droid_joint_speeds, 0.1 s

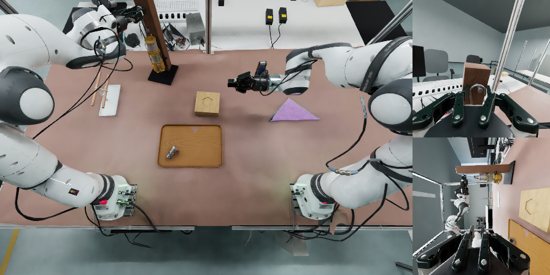R joints 25 16 -5 -130 109 101 -57, 473 -95 279, 2 100 -1, -1 -1 -100, 21. L joints -20 15 11 -103 -127 148 121, 786 333 426, 80 -57 -15, -55 -82 19, 51. Camera -53 17 935, 35 1 -94, -1 -100 -1

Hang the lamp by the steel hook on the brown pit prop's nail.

[0.00, 0.00, 0.00, 0.00, 0.00, 0.00, 0.00, 0.77, 0.01, 0.00, -0.01, -0.02, -0.01, 0.01, 0.03, 0.29]
